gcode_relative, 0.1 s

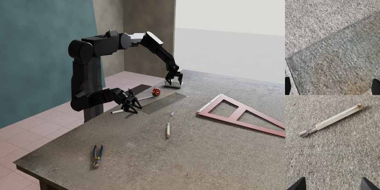R 404 -145 104, 85 17 -49, 8 -98 -20, 52. L 348 460 102, 54 -49 -68, -64 -77 5, 82. Camera 1326 -1475 791, -52 78 -34, 83 56 0

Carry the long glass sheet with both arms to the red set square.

T1 G91 G1 X-2.9 Y3.9 Z-0.7 A1.1 B0.4 C0.1 S46.1
T2 G91 G1 X5.1 Y4.6 Z-6.7 A-0.3 B0.5 C4.8 S85.5
